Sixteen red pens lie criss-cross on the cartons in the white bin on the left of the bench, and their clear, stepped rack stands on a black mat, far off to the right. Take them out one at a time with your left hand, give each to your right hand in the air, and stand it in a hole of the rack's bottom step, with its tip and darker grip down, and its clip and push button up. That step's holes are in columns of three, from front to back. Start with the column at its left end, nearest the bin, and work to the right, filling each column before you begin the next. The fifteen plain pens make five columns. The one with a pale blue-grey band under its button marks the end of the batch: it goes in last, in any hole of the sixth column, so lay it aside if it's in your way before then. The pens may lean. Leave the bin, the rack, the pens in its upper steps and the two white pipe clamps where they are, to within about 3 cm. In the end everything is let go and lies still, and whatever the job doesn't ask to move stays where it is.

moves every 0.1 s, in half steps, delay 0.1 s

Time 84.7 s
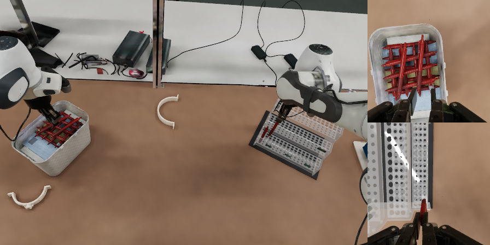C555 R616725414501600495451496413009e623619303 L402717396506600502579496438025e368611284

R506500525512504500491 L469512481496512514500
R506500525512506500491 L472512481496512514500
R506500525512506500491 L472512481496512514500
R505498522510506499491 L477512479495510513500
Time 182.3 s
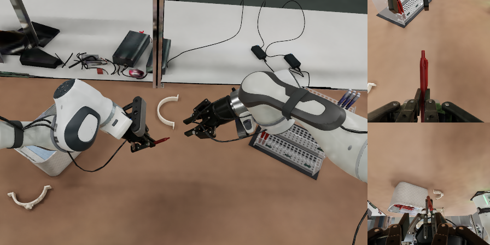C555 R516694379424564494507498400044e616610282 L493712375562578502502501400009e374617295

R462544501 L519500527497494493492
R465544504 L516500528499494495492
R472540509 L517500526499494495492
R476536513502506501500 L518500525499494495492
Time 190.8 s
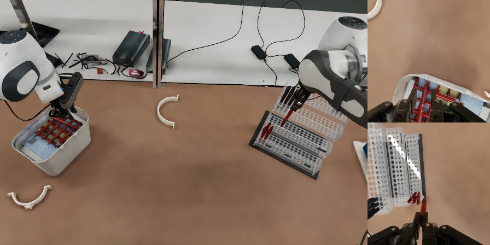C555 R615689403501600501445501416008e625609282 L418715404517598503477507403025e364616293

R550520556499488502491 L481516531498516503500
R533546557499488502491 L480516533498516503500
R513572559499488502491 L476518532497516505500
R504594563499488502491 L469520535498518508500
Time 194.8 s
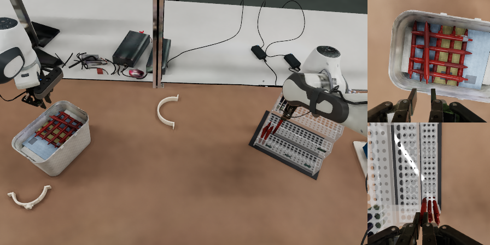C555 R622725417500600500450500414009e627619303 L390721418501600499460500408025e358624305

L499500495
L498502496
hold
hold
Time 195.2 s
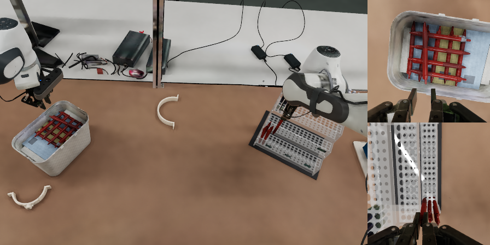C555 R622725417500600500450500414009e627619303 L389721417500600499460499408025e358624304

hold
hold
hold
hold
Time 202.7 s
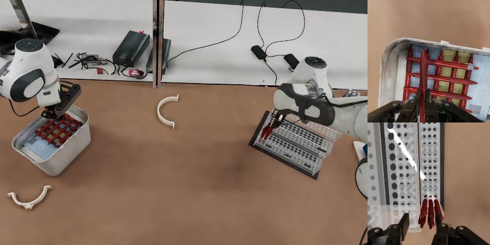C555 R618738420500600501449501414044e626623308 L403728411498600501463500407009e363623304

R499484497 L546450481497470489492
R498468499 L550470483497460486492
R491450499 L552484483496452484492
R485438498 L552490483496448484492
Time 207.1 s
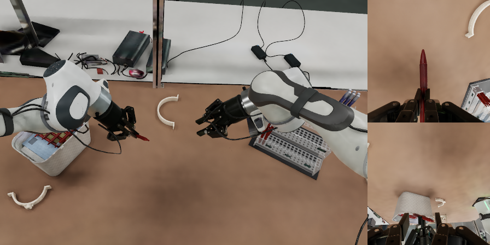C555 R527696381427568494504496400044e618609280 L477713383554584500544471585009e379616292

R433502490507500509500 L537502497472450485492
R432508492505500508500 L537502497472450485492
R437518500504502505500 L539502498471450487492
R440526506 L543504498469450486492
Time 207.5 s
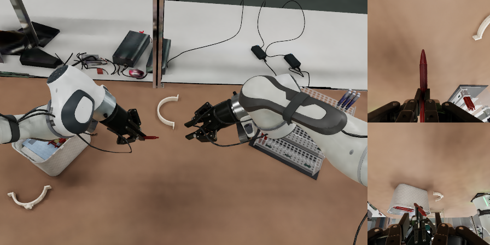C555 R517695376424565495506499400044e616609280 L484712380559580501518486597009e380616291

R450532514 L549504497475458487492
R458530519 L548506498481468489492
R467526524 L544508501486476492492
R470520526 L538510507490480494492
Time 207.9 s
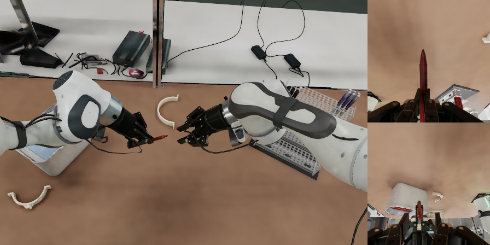C555 R513698375425566495506499400044e615610280 L491710377562578501503496600009e382616290

R475512527 L529510513494484494492
R470512526 L518510520497486493492
R467512527 L511510525499490495492
R463514527 L505510526499492495492
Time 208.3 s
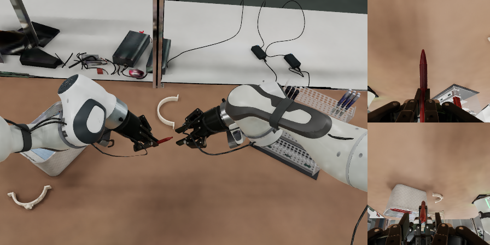C555 R512701375425566495506499400044e614610282 L495710375562578501498500600009e383617290

R466512526 L505510526500492496492
R465512528 L506510525500492496492
R464510529501502505500 L507508520500494496492
R465508531501502505500 L508506514
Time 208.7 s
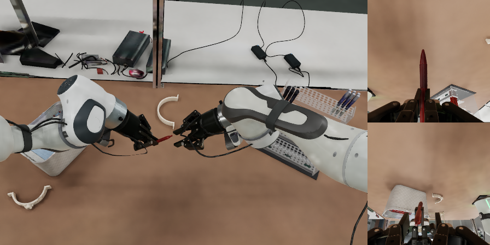C555 R510702374425566495506499400044e614611283 L494711377563578503496500600009e383617291

R467506532501502505500 L507502509
R472504532501502505500 L504498505
R474502531501502505500
R475500529501502505500
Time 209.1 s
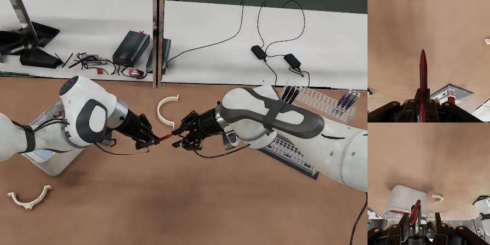C555 R509703374425566495506500400044e613611284 L495712378564577503494501600009e384618293

R476500528500502504500
R478502524
R484504519 L497500498
R493504512 L497500498
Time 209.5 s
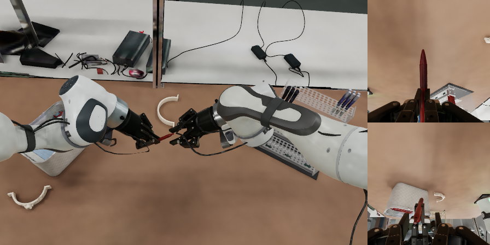C555 R506703377424565496506500400044e613612287 L496712378564577503495500600009e384618293

R499500506 L497500498
R503496499 L497500498
R505494496 L498500496
R506496494 L498500496
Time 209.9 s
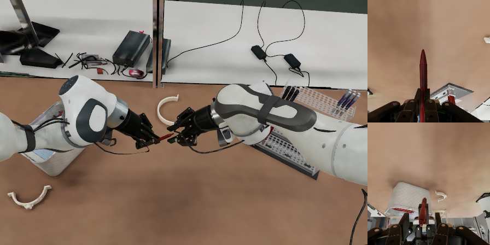C555 R505704379423564496505500400044e612613289 L495712379564577503495500600009e384618293

R506496494 L498500496
R508496495 L498500496
R508498495 L498500496
R506498494 L498500496
R507498492 L498500496
R505498491 L498500496
R505498491500500500460 L498500496
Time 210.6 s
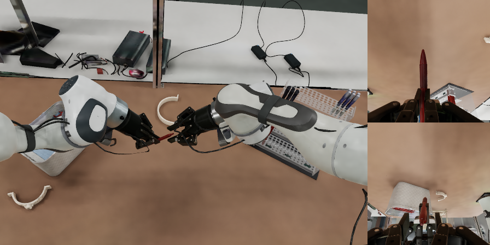C555 R505704379423564496505500400044e612613289 L495712379564577503495500600009e384618293

R505500491500500500460 L498500496
R507502492500500500460 L498500496
R506502494500500500474 L497500498
R503500495500500500490
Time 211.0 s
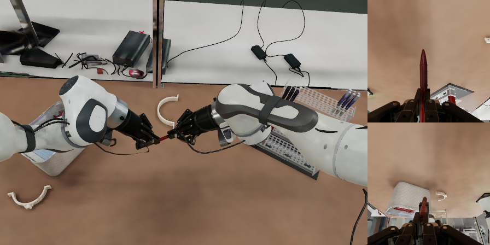C555 R506703378423564496505500400008e612613288 L496712378564577503495500600009e384618292

R502500497500500500492 L495498501
R501500498500500500492 L495498501
R501502498500500500492 L495500501
L495500504
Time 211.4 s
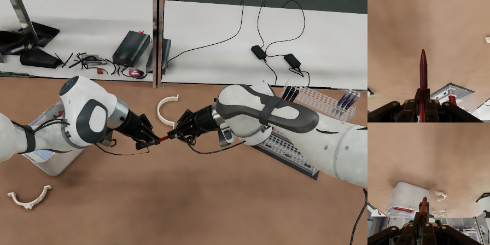C555 R506703378423564496505500400008e612613287 L496712378564577503495500600009e384618292

L495500504
L495500504
L495500504
L497500505
L497500505
L497500505
L497500505
L497500505
L497500505
L497500505
L497500505
L497500505
L497500505
L497500505
L497500505
L497500505
L497500505500500500514
L497500505500500500514
L474484505500500500514
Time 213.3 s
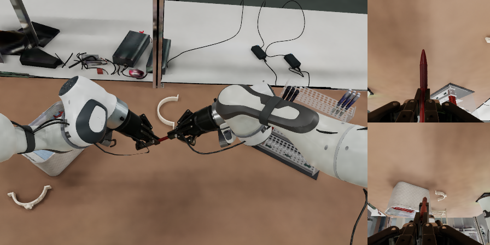C555 R506703378423564496505500400008e612613287 L495712378564577503495500600013e384618292

L453470500500500500505
R511482504 L438470491505510503500
R525470508 L426474479508518507500
R534464509 L434484474509522508500
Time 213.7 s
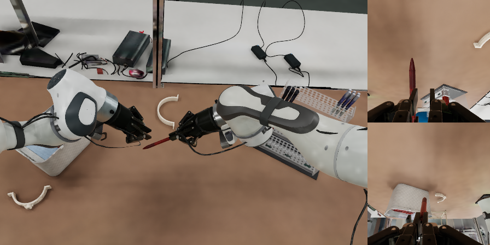C555 R507704378424565496505500400008e613612287 L486709383563577506494497600022e381616290

R558466509498502496492 L444494473513526510500
R575470510495504490492 L454502475514532511500
R578476510492504486492 L468508476514532511500
R584482511489508479492 L468512479517534515500
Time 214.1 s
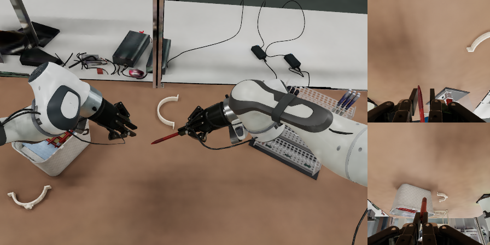C555 R518699381425566497503500400008e615611283 L474707384561579505506489599022e377613285

R585484514486512473492 L465514481519536516500
R576488513486512473492 L467514480517536518500
R580490515485514470492 L464514483517536518500
R583490517486516468492 L461514484517538518500
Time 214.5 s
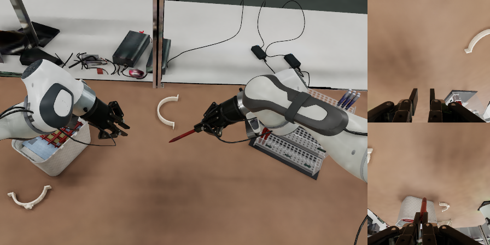C555 R529698382432574498498495400008e618609279 L468708384557582505519481596022e376612284

R576490520487516471492 L465512484516536516500
R579488524487516471492 L464514483516538516500
R581486528488516469492 L463514485516538519500
R574486528489516472492 L465512484515536518500
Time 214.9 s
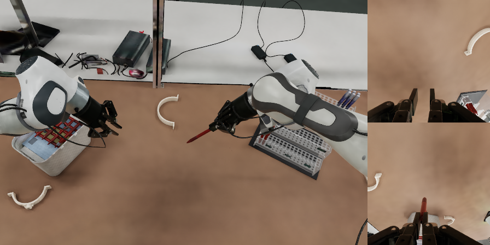C555 R542698384444583498490491401008e619608277 L460709385553585505534474590022e375612283

R576482532490518470492 L463512485515538518500
R580484534491520469492 L462512486515540518500
R574484533491518472492 L464512486513538517500
R577482535492518470492 L463512487513538517500
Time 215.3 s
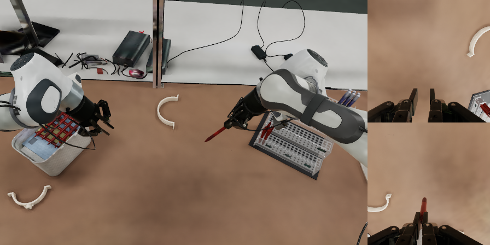C555 R557697387457590498480489403008e620608276 L452711386547588504552469580022e374611283

R582484535494520468492 L461514488515540518500
R577484535494520471492 L466512487513538517500
R579484536494520471492 L463512487513538517500
R583484536495522469492 L461512488513540517500
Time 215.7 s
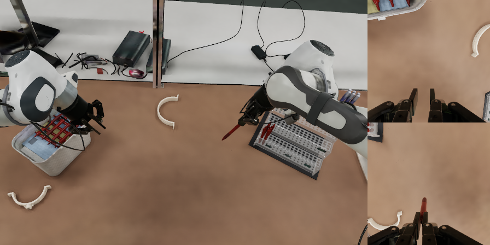C555 R569696390470595499470489405008e621608276 L445712387542591504565467568022e373611282

R579484536495520469492 L463512487510538518500
R580484538498522468492 L462512489510540518500
R583484541498522468492 L461512491510542518500
R577486542499520471492 L466510491510538518500
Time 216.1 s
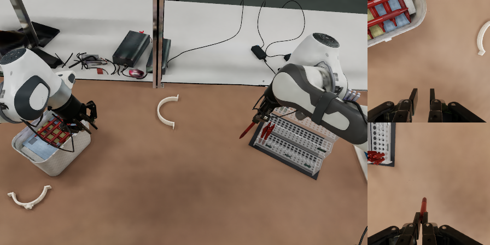C555 R581694392483598499461493408008e622608276 L438714388538593503576467556022e372611282

R581488544499518474492 L466510491510538518500
R584488546498518476492 L463510492510540518500
R583490548500516477492 L464510490509540517500
R584492550499512483492 L461510491509540517500
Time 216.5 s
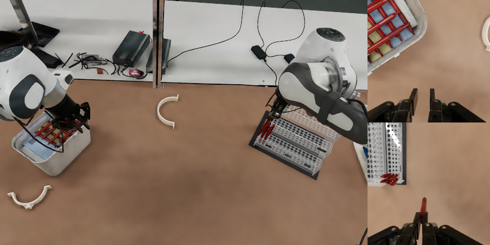C555 R595692394496600500453498412008e623608277 L430715389532595503587470538022e371611282

R586492554500508488492 L460510492508542519500
R584494555500506493492 L463510492508540519500
R588496555499502495492 L465510493506540517500
R590498556 L464510494506542517500
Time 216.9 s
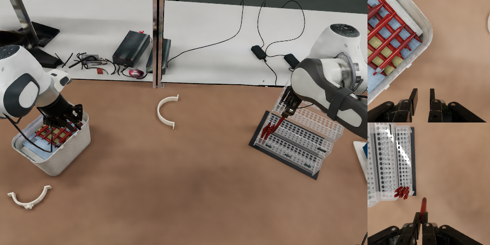C555 R606691396498600501450500414008e624608277 L423716390527596502593474524022e370611282

R587498557 L464510494506540517500
R583516559499500495492 L463510496506542517500
R581534560499498495492 L460510497506544517500
R567544559499498495492 L465510496504542516500
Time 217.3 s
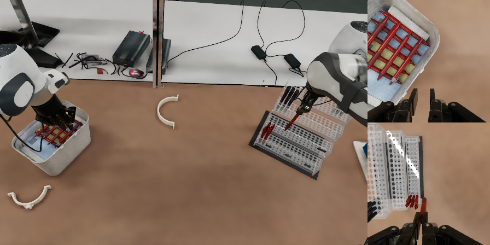C555 R621691400498600500449499414008e627609280 L415718391520598502598479504022e369611282

R539566559499498495492 L464510497504540516500
R514582558501498494492 L464510497503542518500
R497590552501498494492 L466510498503540518500
R490600548501498494492 L463510499503544518500
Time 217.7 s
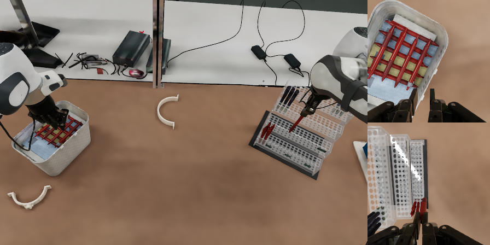C555 R626700403497600499449498414008e628610284 L407719392515599501598486486022e369611282

R485604540501498494492 L460512501503546518500
R485590537502498492492 L467512501501540517500
R486584536502498492492 L460514501501542517500
R487574534502500492492 L458514503500544516500
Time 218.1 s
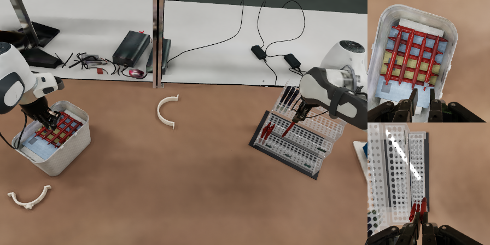C555 R624713405498600499450498413008e628612289 L399720393509600501594492468022e368611282

R488562532501500494492 L463514503500540516500
R490550532501502494492 L467514504499532513500
R491540530501502494492 L476514504498524511500
R491532530504502493492 L482514503498518511500
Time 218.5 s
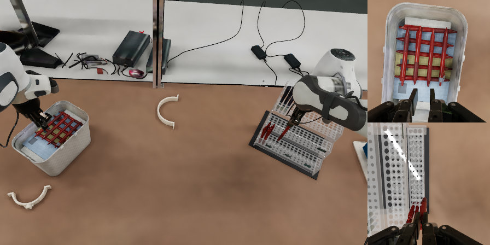C555 R623720406497600498450497413008e628613292 L392721394505600501589496455022e367611282

R492528528504502493492 L486512503498516508500
R492526528502502492492 L491512504498514508500
R493526526502502492492 L493512503498514508500
R492526528501502494492 L495512504498514508500
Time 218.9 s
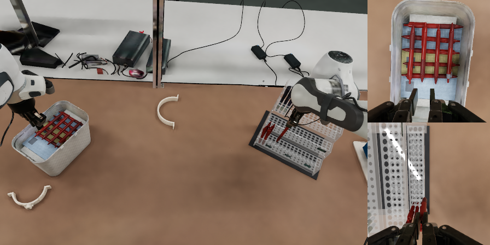C555 R623721406498600499451498413008e628614293 L388721394503600501588497452022e366611282

R492528528501502494492 L495514504498514508500
R494526529503502495491 L500514504498512508500
R494522529503502495492 L505512503499510506500
R494520529503502495492 L510512503499510506500
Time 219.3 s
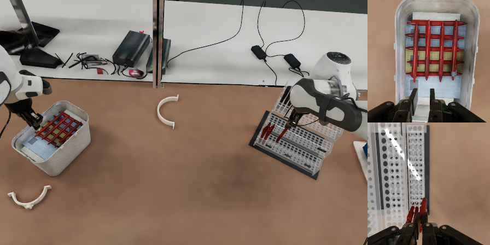C555 R623723406498600499451498413008e627614294 L386721394503600501587498451022e366611283

R493518526501502494492 L512512503499510506500
R493518526501502494492 L514510504499510506500
R493518526501502494492 L514510504499508506500
R493516526503502495492 L517510503498508503500
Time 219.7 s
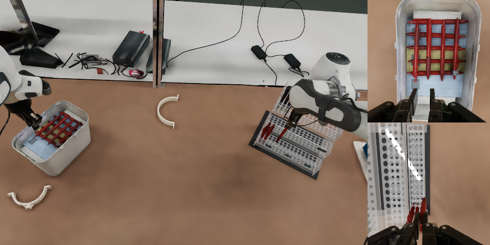C555 R622723407499600499450498413008e627614294 L385722394501600501586499449022e366611283

R496510523 L517508503
R499502518 L511504504
R503496511 L505500508
R504494505 L499496509
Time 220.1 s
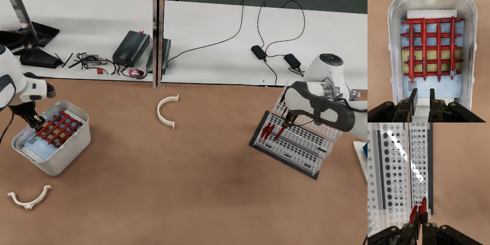C555 R621726410500600500450500414008e627615296 L387723394500600500584500446022e366611284

R503494499 L499496506
R503496495 L498496503
R502498492
R502498492
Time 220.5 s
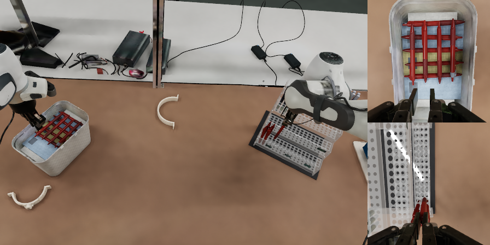C555 R621725411500600501450501414008e627616297 L387723395500600500584500446022e366612284

R502498492
R502498492
R503498495
R503498495
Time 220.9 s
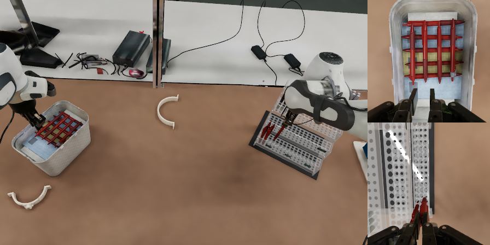C555 R621725410500600500450500414008e627616297 L387723395500600500584500446022e366612285

R502498497
R502498497
R502498497
R500498496
R500498496
R499498497
R499498497
R499498497
R499498497
R497500498 L515514521
R493504500 L529526545
R493506500 L534530553
R489508503 L541546564500498500500
R486510503 L542554565
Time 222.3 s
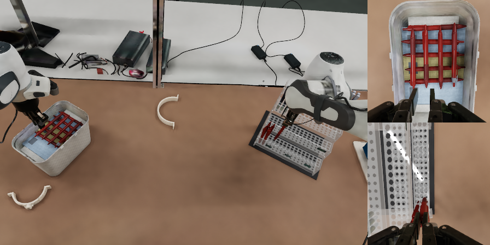C555 R622725410500600500450500414008e627615297 L389725398500600499584499446022e366614289

R484512504 L538550558
R483514506 L530550546
R484516507 L522546537
R484518507 L517542529504496500500
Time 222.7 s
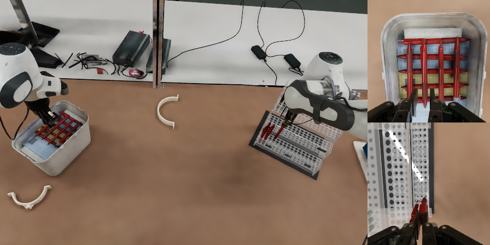C555 R621725410500600500450500414008e627615297 L393734405501600497584498446022e366619298

R486518508 L513534522506496501500
R485520510 L510528518506498501500
R487520511 L508522514
R487520511 L506518513
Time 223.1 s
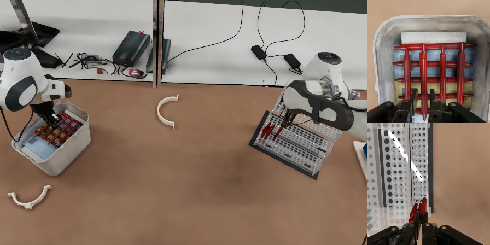C555 R620725410500600500450500414008e627615297 L394739406501600498585498447022e366621302

R486522512 L505518510
R486524512 L505520510
R485524514 L507520509
R487524513 L507516509
